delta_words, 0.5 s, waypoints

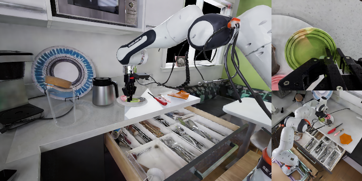R -27 319 801, 3 99 -16, -54 -12 -83, 15. Camera 378, 1 30 95, 100 -4 0

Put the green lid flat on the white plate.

R left 6 down 20 away 19 tipaway 1 ccw 1 tipleft 3 close 15
